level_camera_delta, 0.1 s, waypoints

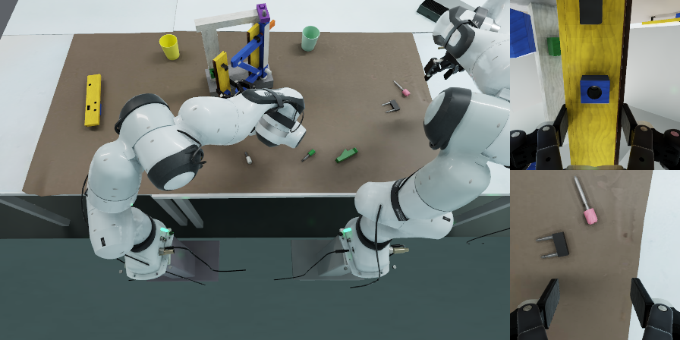R 654 850 734, -1 100 10, 100 0 9, 69. L -113 862 705, -77 0 64, -64 0 -77, 57. Camera 1034, 0 92 40, 100 0 0

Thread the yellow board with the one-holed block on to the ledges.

R500500500501500502501 L502502509500500500460
